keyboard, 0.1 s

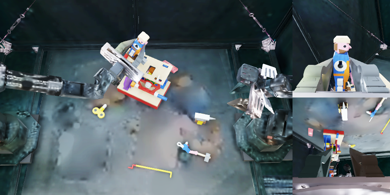R 278 739 375, -63 75 21, -31 1 -95, 36. L -20 674 531, 56 2 83, 77 34 -54, 31. Camera 961, 1 89 45, 100 -1 0

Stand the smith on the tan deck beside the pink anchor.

R> x1 L> a4 f3 w5 q2 x31
